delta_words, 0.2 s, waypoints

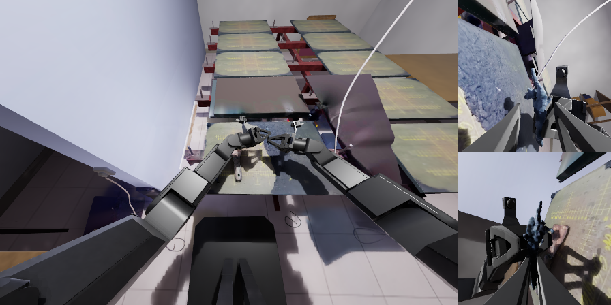R 172 458 339, -92 13 36, 26 91 33, 8. L 156 453 362, 93 14 35, 26 -91 -31, 40. Base. Camera 573, -1 86 52, 100 2 0

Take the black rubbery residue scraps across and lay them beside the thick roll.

R right 0 tipaway 0 close 6 L right 1 down 4 away 2 tipnear 1 open 1 B500500500
